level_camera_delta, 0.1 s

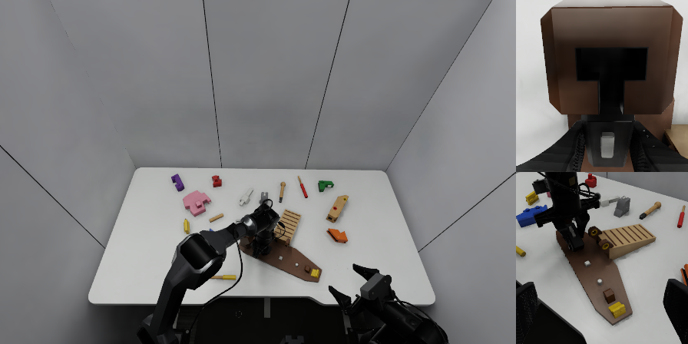R 259 751 238, -55 44 71, 80 1 60, 91. L 37 922 408, -2 100 1, 42 0 91, 30. Camera 970, 2 77 63, 100 -2 0

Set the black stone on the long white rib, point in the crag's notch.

R500500500500500500501 L494503504500500500470
